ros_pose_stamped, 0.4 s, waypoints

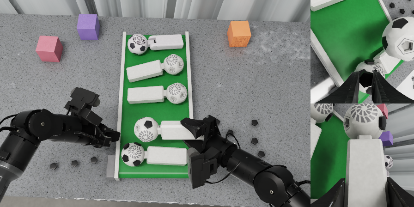R 246 -65 169, 60 66 -45, 52 11 85, 44. L 240 119 150, 19 -63 -75, -47 -73 49, 18. Camera -1 0 850, 42 2 -91, 3 -100 -1
right_pose: {position: {x: 0.2458, y: -0.0647, z: 0.1695}, orientation: {x: 0.427, y: 0.738, z: 0.511, w: 0.111}}
right_gripper: {position: 0.0440}
left_pose: {position: {x: 0.2398, y: 0.1193, z: 0.1499}, orientation: {x: 0.915, y: -0.200, z: 0.170, w: 0.307}}
left_gripper: {position: 0.0177}

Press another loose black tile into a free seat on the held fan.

right_pose: {position: {x: 0.2468, y: -0.0625, z: 0.1690}, orientation: {x: 0.433, y: 0.734, z: 0.514, w: 0.100}}
right_gripper: {position: 0.0000}
left_pose: {position: {x: 0.2441, y: 0.1011, z: 0.1921}, orientation: {x: 0.881, y: -0.154, z: 0.207, w: 0.397}}
left_gripper: {position: 0.0127}
